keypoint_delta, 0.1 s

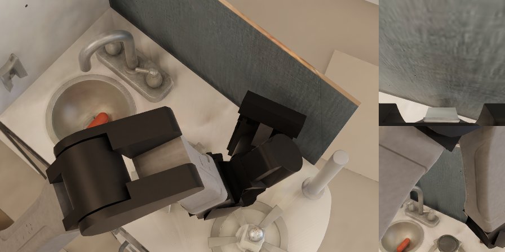R 122 992 323, 34 52 78, 91 3 -42, 35. Camera 1054, 0 95 32, 100 0 0

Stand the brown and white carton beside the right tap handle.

R471468500509497497493494506
